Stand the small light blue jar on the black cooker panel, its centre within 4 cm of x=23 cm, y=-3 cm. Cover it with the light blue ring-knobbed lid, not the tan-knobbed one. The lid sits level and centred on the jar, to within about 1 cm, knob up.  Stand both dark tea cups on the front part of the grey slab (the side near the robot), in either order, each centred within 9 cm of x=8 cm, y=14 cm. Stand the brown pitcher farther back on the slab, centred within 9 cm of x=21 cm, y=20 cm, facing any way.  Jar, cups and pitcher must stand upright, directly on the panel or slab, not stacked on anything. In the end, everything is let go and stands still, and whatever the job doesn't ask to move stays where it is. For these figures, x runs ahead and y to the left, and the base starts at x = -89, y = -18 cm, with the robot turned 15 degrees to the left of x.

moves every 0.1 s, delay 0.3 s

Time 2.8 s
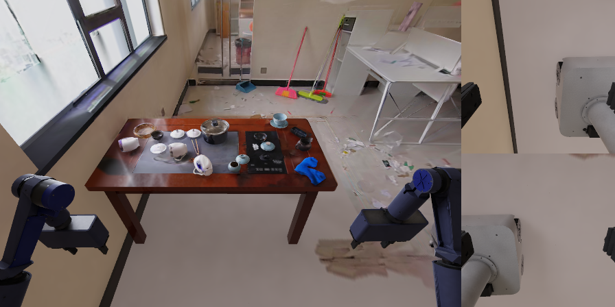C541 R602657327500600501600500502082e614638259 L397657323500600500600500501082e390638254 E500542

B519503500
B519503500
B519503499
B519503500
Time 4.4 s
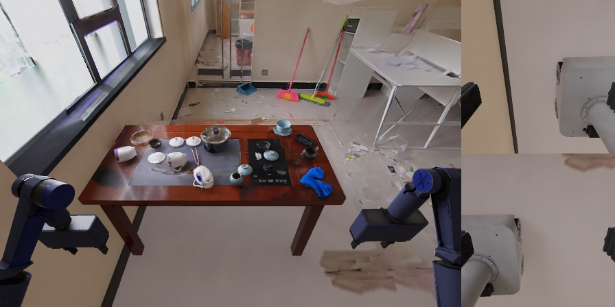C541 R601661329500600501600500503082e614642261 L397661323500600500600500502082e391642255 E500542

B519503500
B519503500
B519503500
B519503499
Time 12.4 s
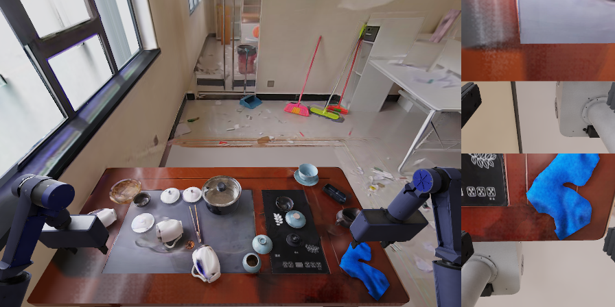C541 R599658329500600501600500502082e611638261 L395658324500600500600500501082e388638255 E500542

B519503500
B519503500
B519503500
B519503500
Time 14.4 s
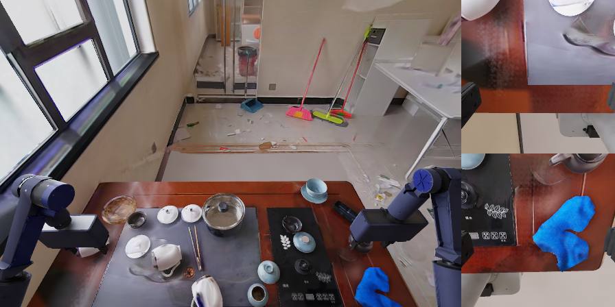C541 R597659324500600501600500502082e609640256 L393659319500600500600500501082e386640251 E500542

B520503500
B520503500
B520503500
B519503499
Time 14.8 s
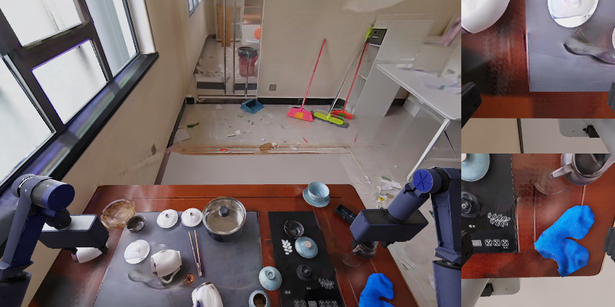C542 R600662326500600501600500501082e611642257 L395662323500600500600500500082e388642254 E500542

B519503500
B519503500
B519503500
B519503499
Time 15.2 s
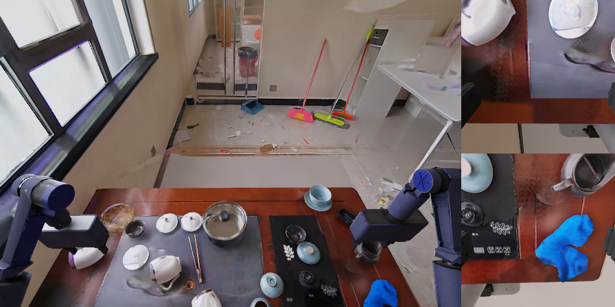C542 R604665326500600501600500502082e616646258 L399665321500600500600500501082e392645253 E500542

B519503500
B519503500
B519503500
B519503500
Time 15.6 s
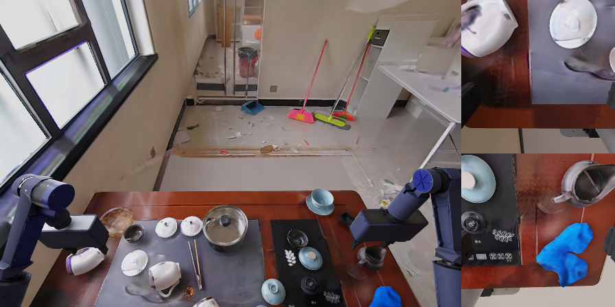C541 R601660327500600501600500502082e613640259 L396660323500600500600500501082e389640255 E500542

B519503500
B519503499
B519504499
B519504500
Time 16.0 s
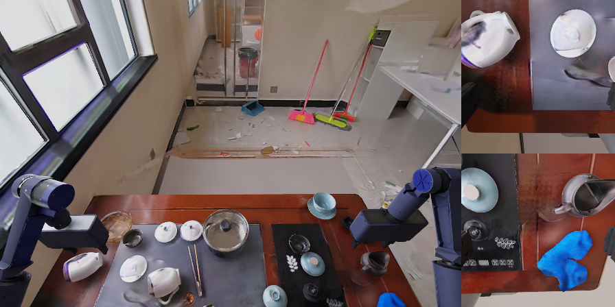C541 R601659330500600501600500502082e613640262 L396659325500600500600500501082e389639257 E500542

B519503500
B520503500
B520503500
B520503500
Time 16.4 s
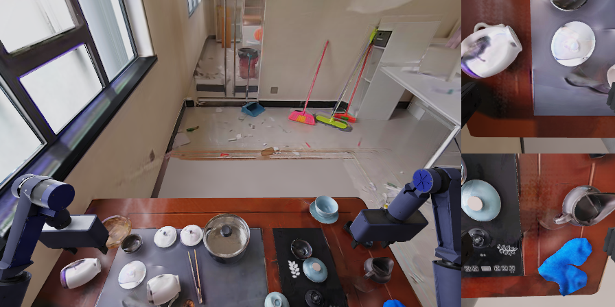C541 R604659329500600501600500502082e616640261 L399660324500600500600500501082e392640255 E500542

B519503500
B519503500
B519503500
B519503500
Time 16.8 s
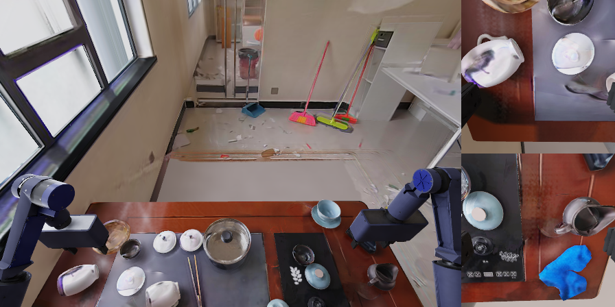C542 R600661327500600501600500501082e612642258 L395662323500600500600500500082e388642255 E500542

B519503499
B514503500
B509502500
B505502500
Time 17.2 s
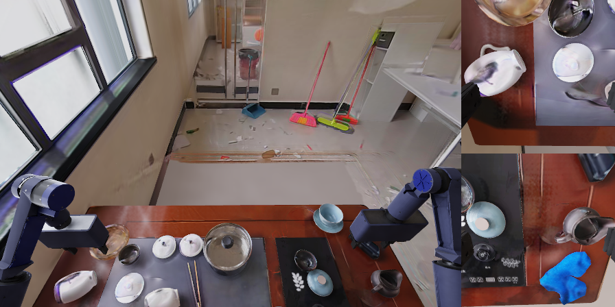C542 R601659328500600501600500501082e613640260 L397660324500600500600500501082e390640256 E500542

hold
hold
hold
hold
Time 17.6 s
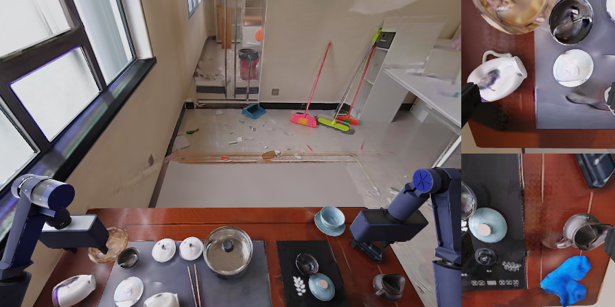C541 R606658330500600501600500502082e618639262 L402658326500600500600500501082e394638257 E500543

E500652
E500652
E500604
E500533
hold
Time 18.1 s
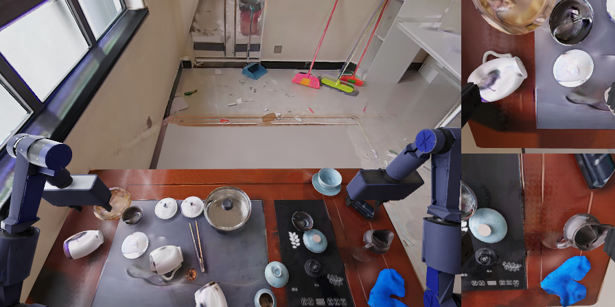C551 R602656326500600501600500501082e613636258 L397656324500600500600500500082e390636256 E500554

hold
hold
R501501501500498500500e502499500
R503501503501494499500e508499500
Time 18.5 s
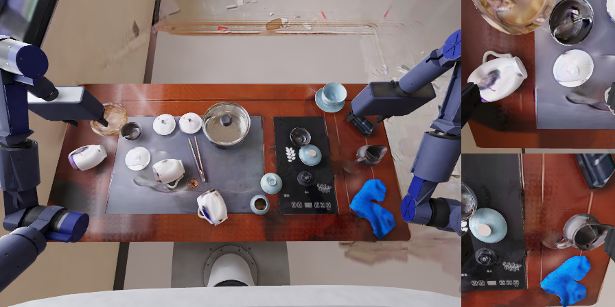C571 R597650329500600501600500502082e610631261 L393650325500600500600500501082e386630256 E500572

R506502505502488498500e515498498
R508504507503482497500e521497497
R509506508504478497500e527495495
R511507507503474496500e533493494
R512508506503470495500e537490494
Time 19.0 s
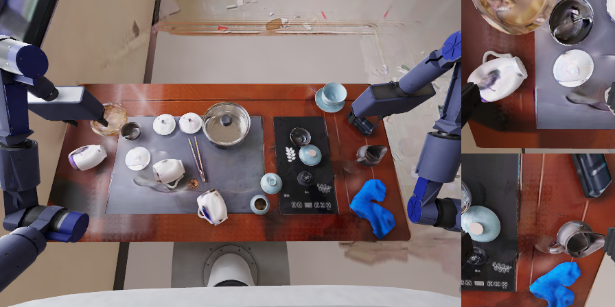C571 R599651331502600503599498516082e615630261 L393650325500600500600500501082e386630256 E500572

R511510504502468495500e540488492
R512512501501466495500e542484491
R513513497500465496500e543481490
R514514493498465496500e544478489
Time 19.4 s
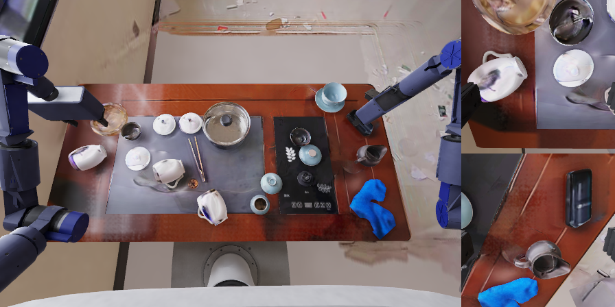C571 R603654335505599510582490556082e629626259 L393650325500600500600500501082e386630256 E500572

R514515489497466496500e542475489
R515516485497467497500e541473488
R516516481496469498500e539471487
R517515479495472499500e535470488
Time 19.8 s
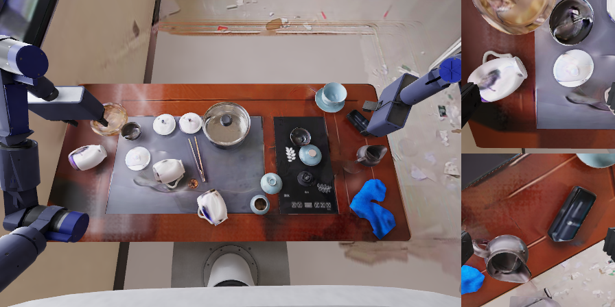C571 R608660333505599512539487591082e648618255 L393650325500600500600500501082e386630256 E500572

R517513478495474499500e532470489
R517512477495477500500e528471489
R516510478495481500500e524473490
R514507481496484500500e519476492
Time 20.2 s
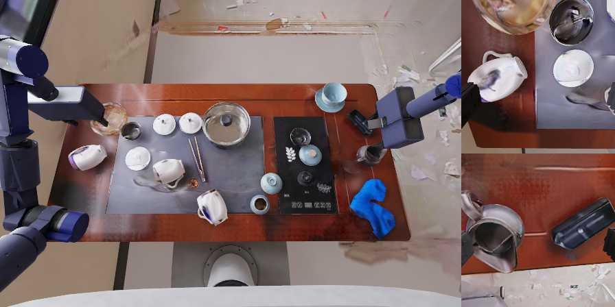C571 R615667324502600508488493599082e665604249 L393650325500600500600500501082e386630256 E500572

R512505484497487501500e515480492
R509504488498492501500e511486494
R506503493499496500500e506492497
R502501498e502497499
